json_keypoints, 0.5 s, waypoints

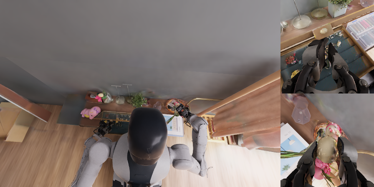R 396 -332 320, 71 37 -60, 65 -68 35, 34. L 226 305 205, 83 -45 -32, -47 -88 1, 0. Camera 19 18 1316, 45 3 -89, 9 -100 1
{"right": {"points": [311.3, -376.9, 392.4, 379.0, -314.2, 311.2, 413.8, -350.8, 329.8]}, "left": {"points": [125.8, 358.8, 243.4, 221.1, 295.9, 205.0, 230.6, 313.5, 204.9]}}

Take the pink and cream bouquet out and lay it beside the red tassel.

{"right": {"points": [298.3, -396.7, 375.4, 374.6, -342.2, 299.9, 387.5, -356.5, 305.3]}, "left": {"points": [130.9, 360.6, 246.8, 225.6, 296.8, 208.6, 235.3, 314.3, 208.5]}}
